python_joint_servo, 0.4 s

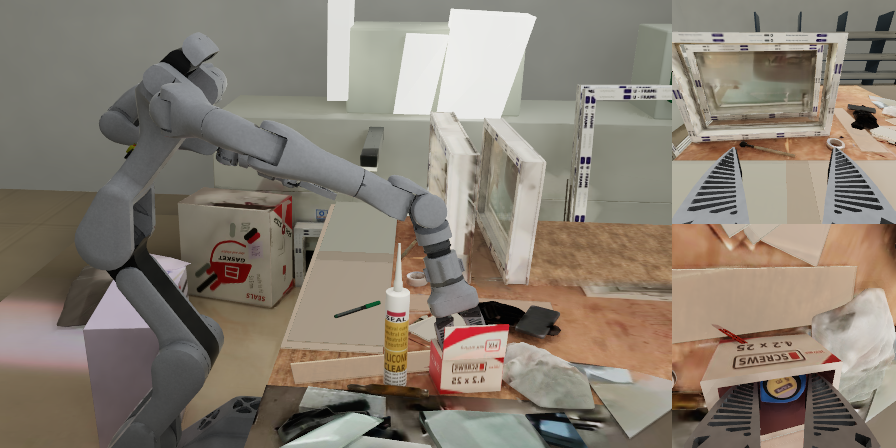R joints 35 -42 -113 -55 0 -7 52, 695 -430 51, 31 -19 -93, 94 22 27, 64. L joints 129 -3 -8 -164 -5 16 -5, 340 257 207, 94 0 -35, 0 -100 -1, 119. Camera 544 -1768 840, -9 93 -34, 100 10 0
right.servo_j([0.619, -0.740, -1.974, -0.962, 0.002, -0.121, 0.901])
right.gripper.move(0.064)
left.servo_j([2.250, -0.049, -0.136, -2.866, -0.092, 0.277, -0.084])
left.gripper.move(0.119)

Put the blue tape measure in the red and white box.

right.servo_j([0.597, -0.701, -1.972, -0.899, 0.003, -0.100, 0.903])
right.gripper.move(0.053)
